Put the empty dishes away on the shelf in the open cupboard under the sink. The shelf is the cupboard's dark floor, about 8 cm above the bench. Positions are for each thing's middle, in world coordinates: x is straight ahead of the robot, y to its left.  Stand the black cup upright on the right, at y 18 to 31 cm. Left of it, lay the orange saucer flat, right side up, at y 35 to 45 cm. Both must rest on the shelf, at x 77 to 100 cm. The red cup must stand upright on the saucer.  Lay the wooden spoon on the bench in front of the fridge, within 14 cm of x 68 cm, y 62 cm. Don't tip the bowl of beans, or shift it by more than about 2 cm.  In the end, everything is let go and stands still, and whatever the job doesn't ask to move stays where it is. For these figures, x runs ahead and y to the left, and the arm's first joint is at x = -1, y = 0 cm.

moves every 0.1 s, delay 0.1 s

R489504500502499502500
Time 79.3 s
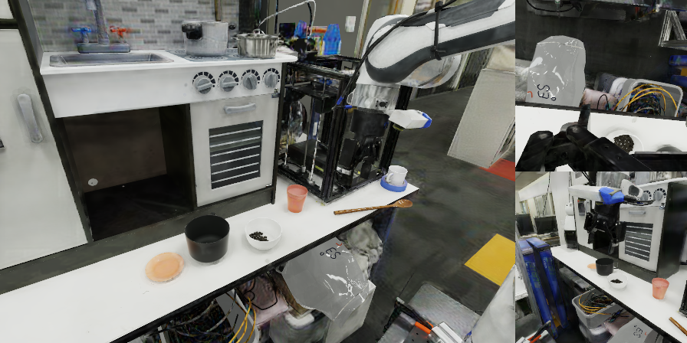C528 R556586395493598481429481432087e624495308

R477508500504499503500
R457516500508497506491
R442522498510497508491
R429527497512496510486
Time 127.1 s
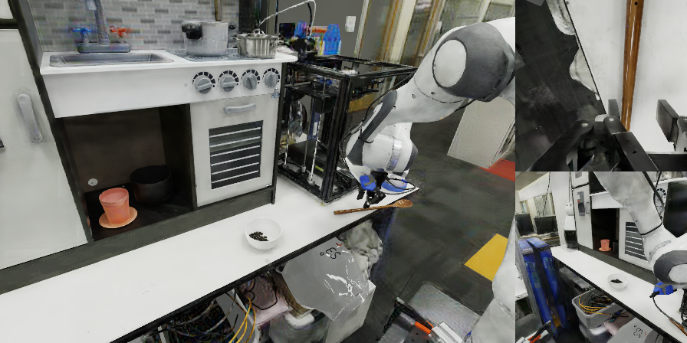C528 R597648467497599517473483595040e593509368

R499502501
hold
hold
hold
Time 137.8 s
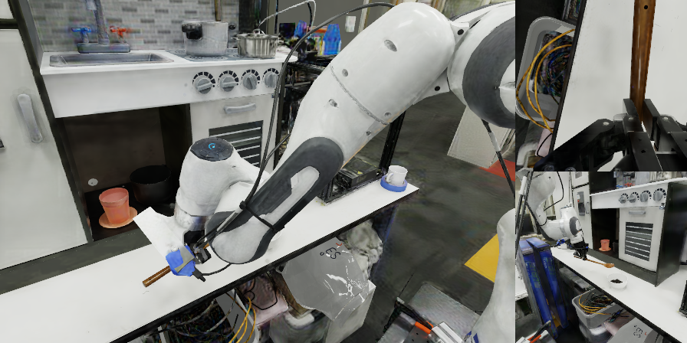C528 R452632375473594520428467561013e561508332

R418505463503493500490
R417506463503493500490
R416506463503492500490
R415506464503492500490
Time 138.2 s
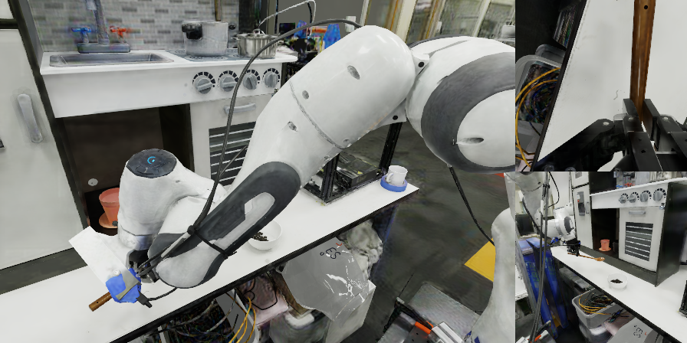C528 R429632361470593520424464554013e550518329

R419510466502493500490
R423514469502494500490
R435524475502495500490
R445532481501496500490
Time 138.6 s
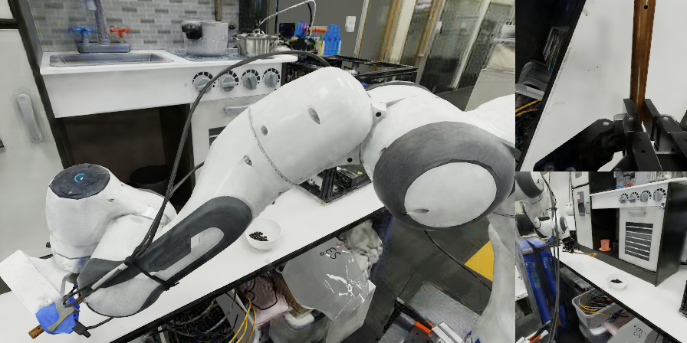C528 R408634349468593519420463548013e539532326

R455540486
R462545489
R470541491
R475536492
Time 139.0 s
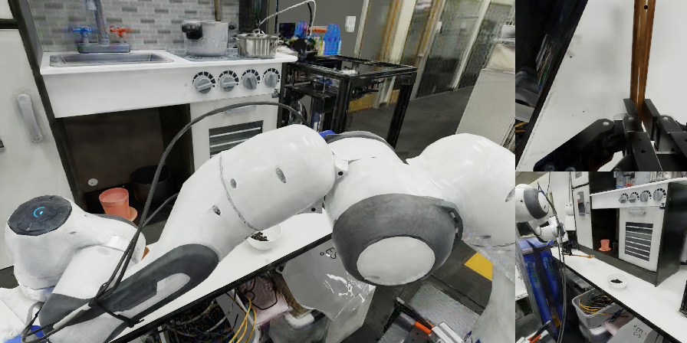C528 R397644344468593520419462545013e531549324

R482528494
R487521496
R492512497
R495506498
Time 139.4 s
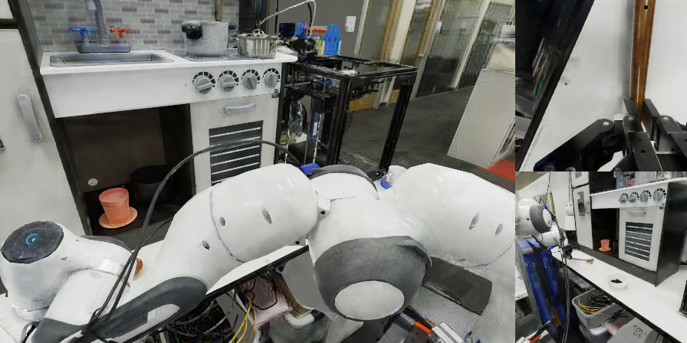C528 R392653343468592520419462544013e528561324

R497501498
hold
hold
R501501499
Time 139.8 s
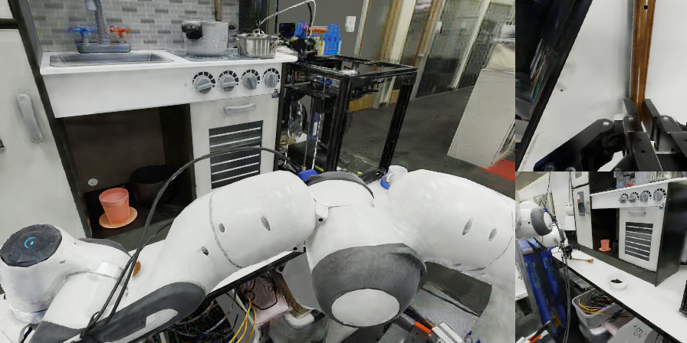C528 R391654343467592520419461544013e527564324

R501502499
R501502499
hold
hold
